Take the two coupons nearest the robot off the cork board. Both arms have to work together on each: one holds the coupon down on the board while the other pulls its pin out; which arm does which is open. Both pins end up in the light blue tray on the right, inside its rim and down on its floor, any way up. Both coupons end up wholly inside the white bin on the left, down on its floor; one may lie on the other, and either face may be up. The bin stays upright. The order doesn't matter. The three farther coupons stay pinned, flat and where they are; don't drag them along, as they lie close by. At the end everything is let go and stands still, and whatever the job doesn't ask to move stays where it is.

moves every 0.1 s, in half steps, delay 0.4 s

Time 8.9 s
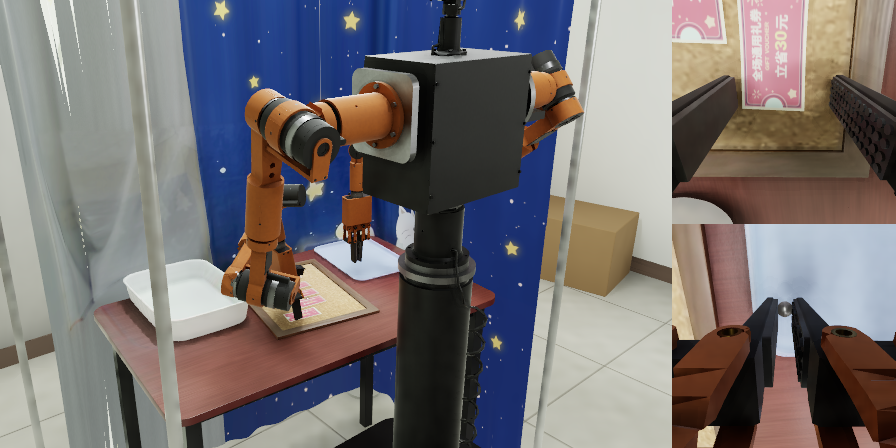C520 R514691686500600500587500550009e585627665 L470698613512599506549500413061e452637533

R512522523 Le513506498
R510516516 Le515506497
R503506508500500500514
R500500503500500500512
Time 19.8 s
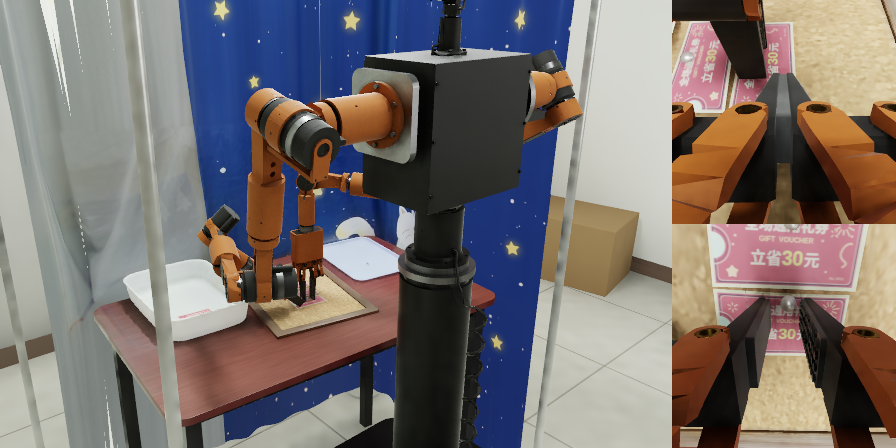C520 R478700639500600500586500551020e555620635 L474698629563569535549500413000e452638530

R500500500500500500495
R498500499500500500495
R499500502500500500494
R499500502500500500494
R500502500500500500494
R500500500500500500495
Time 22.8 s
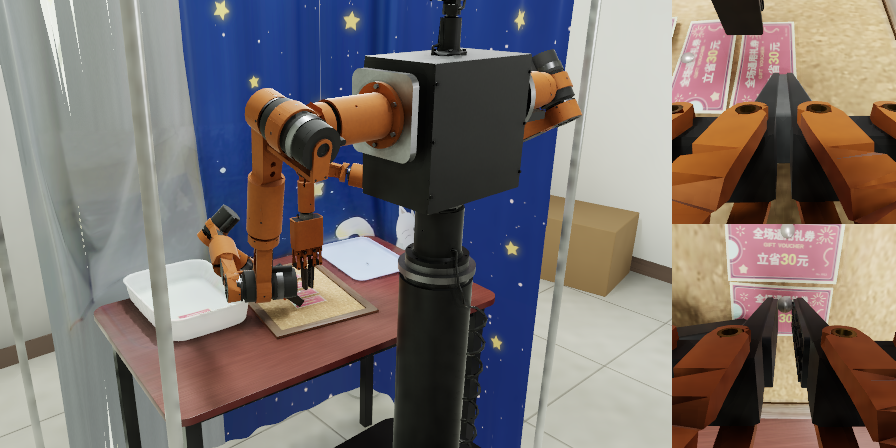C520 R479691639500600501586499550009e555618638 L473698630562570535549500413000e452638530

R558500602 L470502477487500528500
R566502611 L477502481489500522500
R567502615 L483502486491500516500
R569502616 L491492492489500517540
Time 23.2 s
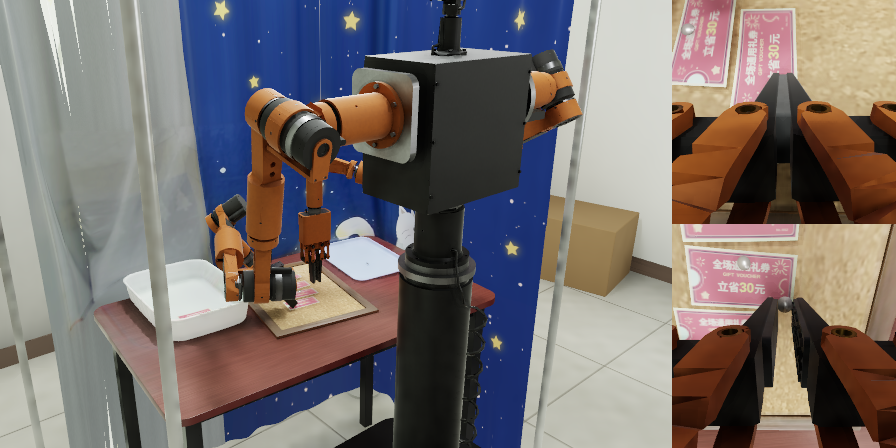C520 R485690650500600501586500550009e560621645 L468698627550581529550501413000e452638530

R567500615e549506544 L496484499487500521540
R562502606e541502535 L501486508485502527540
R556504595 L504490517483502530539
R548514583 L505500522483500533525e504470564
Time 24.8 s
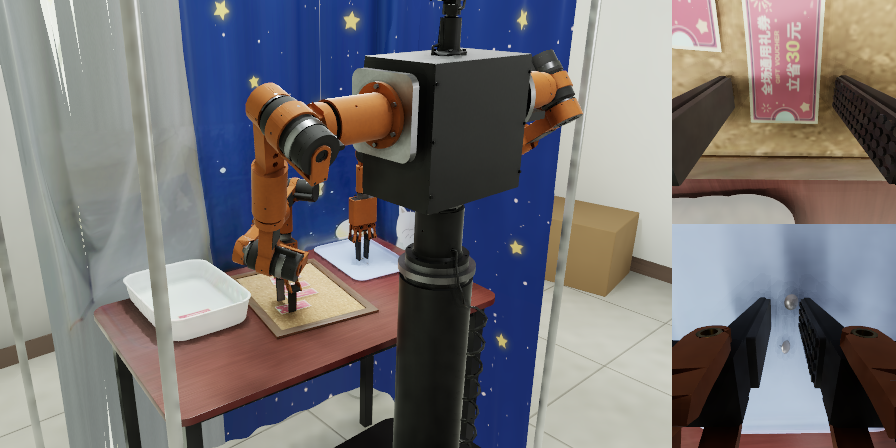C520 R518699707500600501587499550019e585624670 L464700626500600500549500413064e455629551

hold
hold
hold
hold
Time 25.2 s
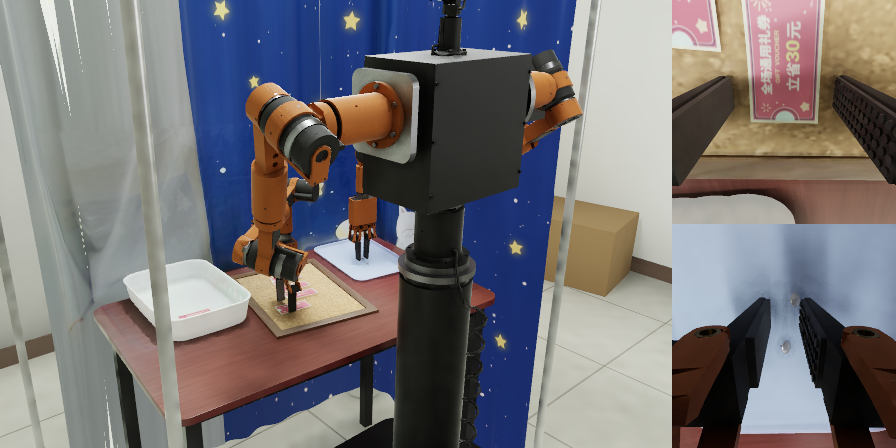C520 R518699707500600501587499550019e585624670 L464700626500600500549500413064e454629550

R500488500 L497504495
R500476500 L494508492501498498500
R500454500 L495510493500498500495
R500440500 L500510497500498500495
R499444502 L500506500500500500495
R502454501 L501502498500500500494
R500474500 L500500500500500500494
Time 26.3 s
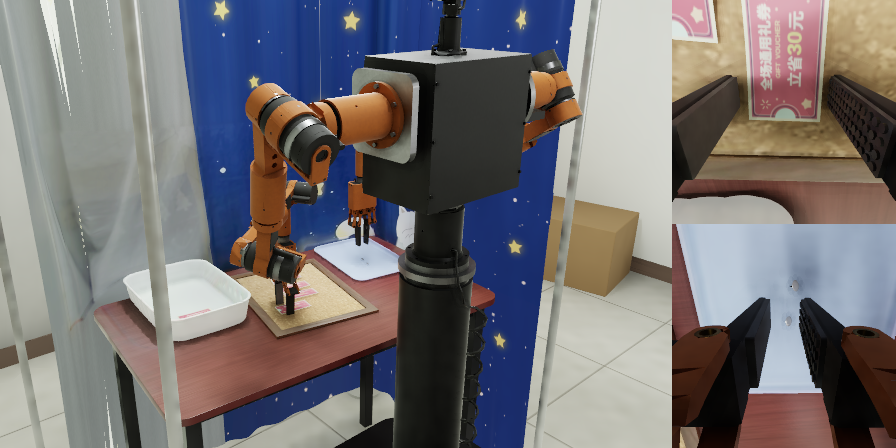C520 R517684707500600501586499551019e583621672 L463702625500600501550500413054e454629549

L500500500500500500494
L500500500500500500495
L500502500500500500494
L499502502500500500495
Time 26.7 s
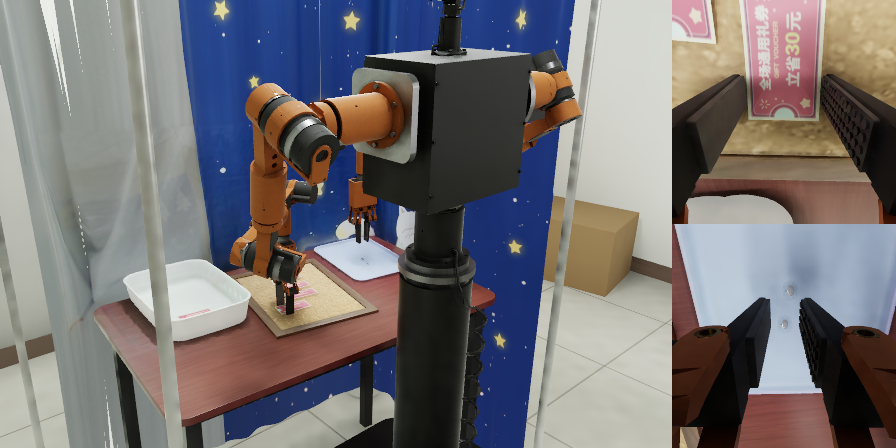C520 R518684708500600501587499549019e583621672 L464701625500600500550500413049e454629549

L499496502500500500495
L500492500500500500507
L500474500
L500458500
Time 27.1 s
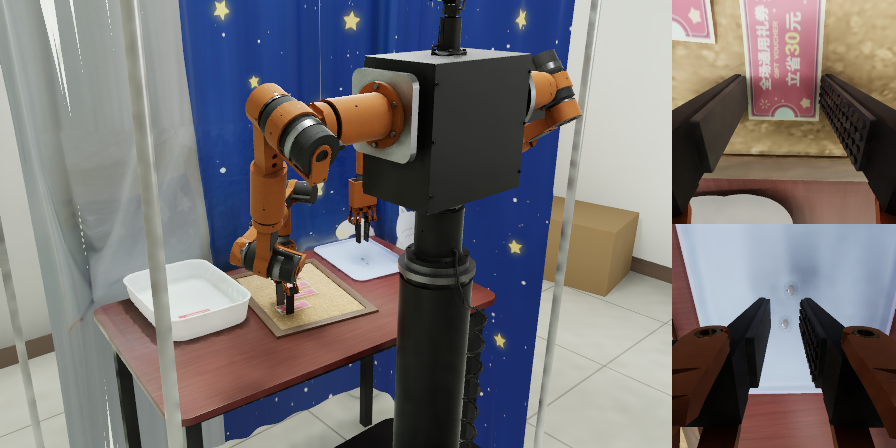C520 R518684708500600501587499549019e583621672 L464701625500600500550500414048e454629549

L496430499
L487404500500496500500
L447406497
L411418490500496500500e426462503
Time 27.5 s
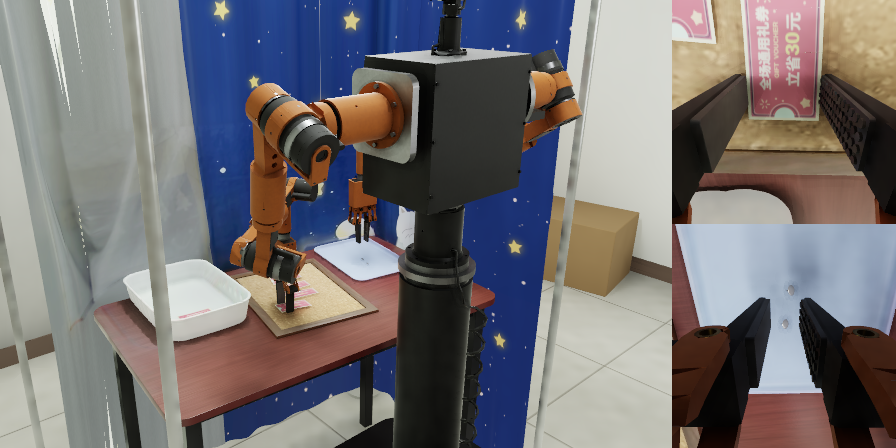C520 R518684708500600501587499549019e583621672 L464698625500600500550500413048e453628550

L383452487e414464487
L368484485502496501500
L364498484
L364500484500496500500
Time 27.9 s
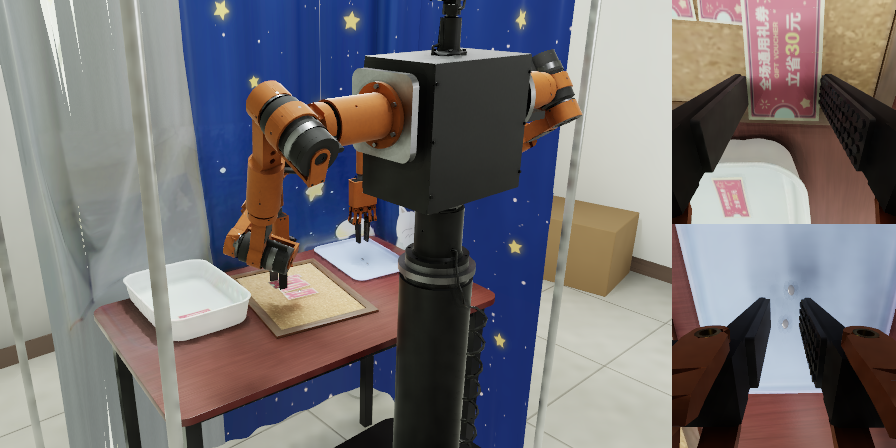C520 R518684708500600501587499549019e583621672 L457681624501600500552500414048e448624552

L374514485500494500500
L385530486
L408550487
L427560490500496500500
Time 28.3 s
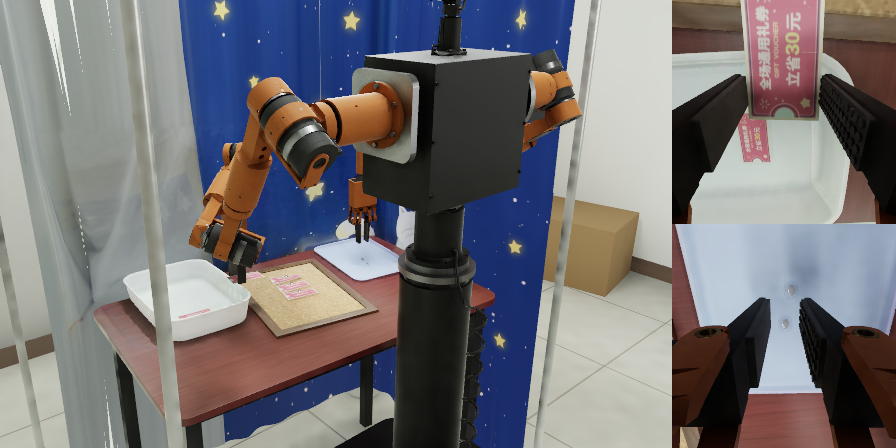C520 R518684708500600501587499549019e583621672 L426677621500600500554500416048e431617547

L448564493
L463562494
L473552498500498500500
L480542499
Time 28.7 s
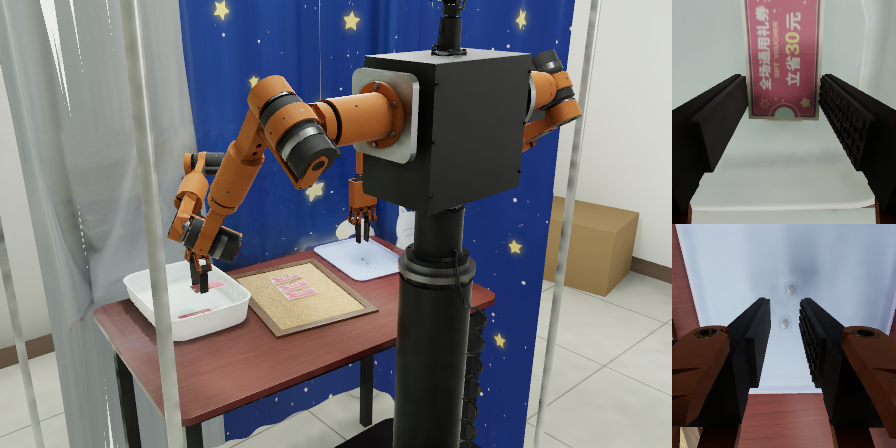C520 R518684708500600501587499549019e583621672 L406687618500600500556500417048e423614544

L486530498
L490522499
L494512500
hold
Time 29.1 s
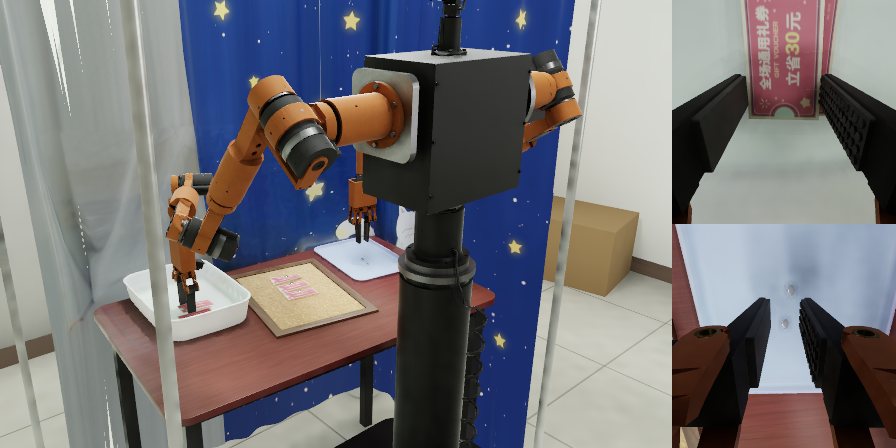C520 R518684708500600501587499549019e583621672 L399698617500600500557499418048e423613544

hold
hold
L500496500500498500518
L500494500500498500518
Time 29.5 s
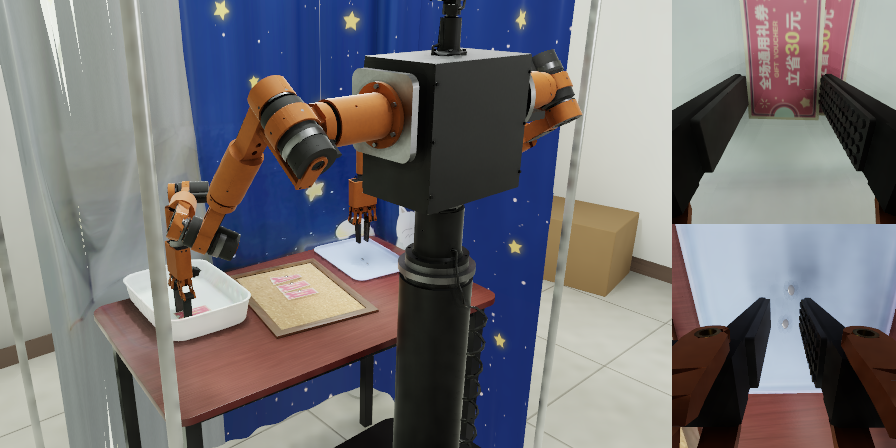C520 R518684708500600501587499549019e583621672 L398701617500600500557499418048e423613544

L502480501500500500514
L500466500
L499442502
L498426499
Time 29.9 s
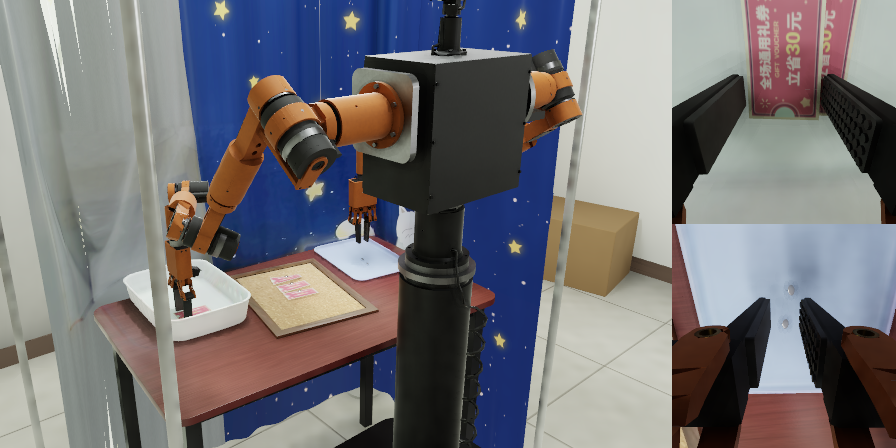C520 R518684708500600501587499549019e583621672 L398701617500600500558500418061e423613544

L500422500
L498426499
L500438500
L499450502
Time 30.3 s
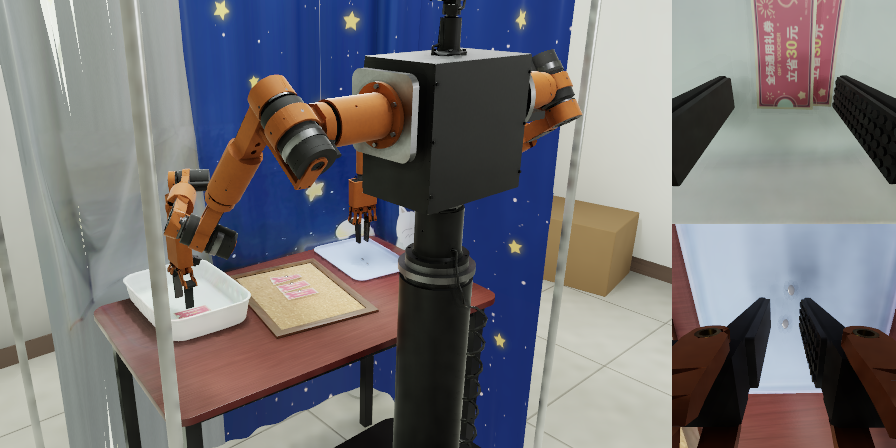C520 R518684708500600501587499549019e583621672 L398691618500600500557500418064e422611544

L500466500
L498474499
L498486499
hold
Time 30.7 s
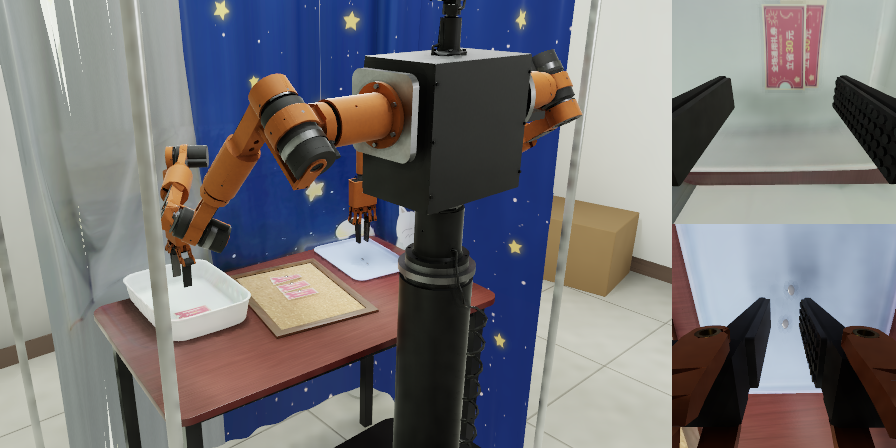C520 R518684708500600501587499549020e583621672 L398677618500600500557500418064e419608545

hold
hold
hold
hold
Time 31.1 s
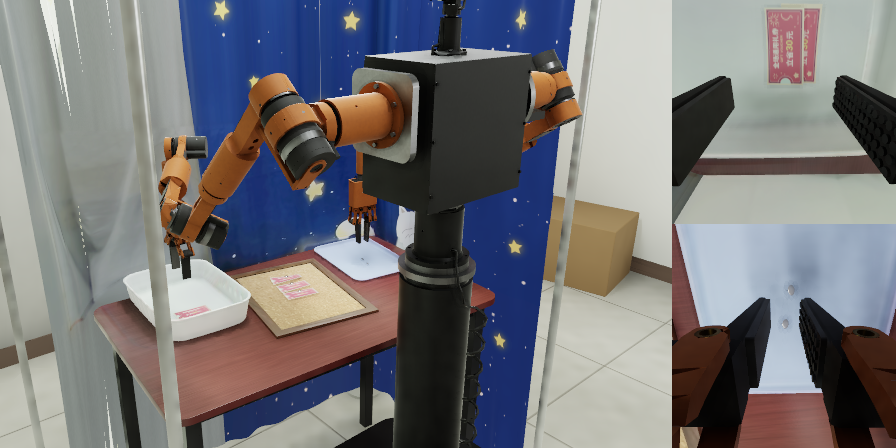C520 R518684708500600501587499549020e583621672 L398673618500600500557500418064e418607545

hold
hold
hold
hold
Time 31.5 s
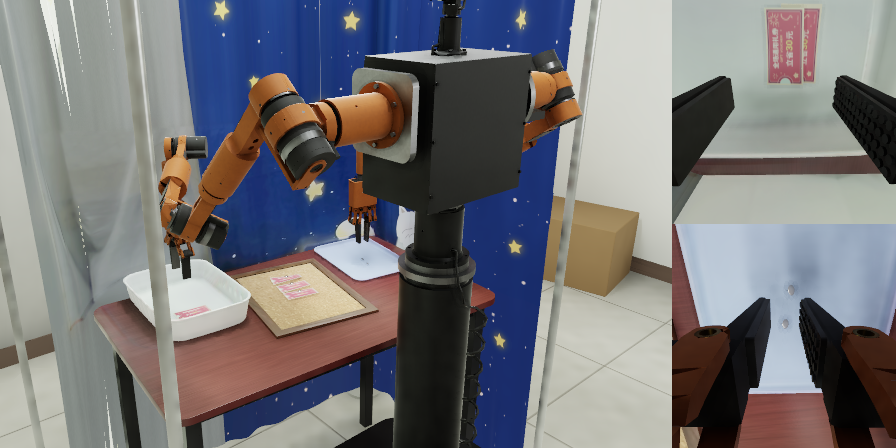C520 R518684708500600501587499549020e583621672 L398673618500600500557500418064e418607545

hold
hold
hold
hold
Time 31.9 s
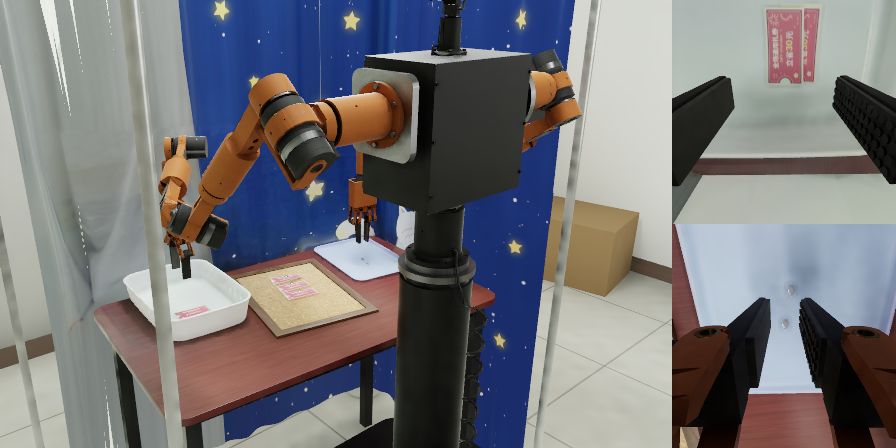C520 R518684708500600501587499549020e583621672 L398673618500600500557500418064e418607545

done
